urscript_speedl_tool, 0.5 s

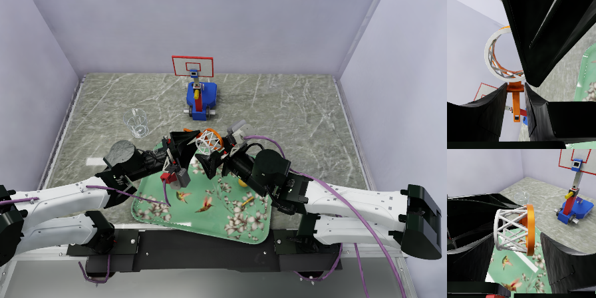R -30 612 382, -73 -1 68, 67 11 73, 72. L -61 615 413, 93 -12 34, 26 89 -39, 26. Camera 878, 1 85 53, 100 -1 0

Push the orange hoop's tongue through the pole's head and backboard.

speedl(in_tool([0.002, -0.001, 0.002, -0.01, 0.02, -0.01]), a=5) # right
rq_move(41) # right
speedl(in_tool([0.000, 0.000, 0.000, 0.00, 0.00, 0.00]), a=5) # left
rq_move(222) # left
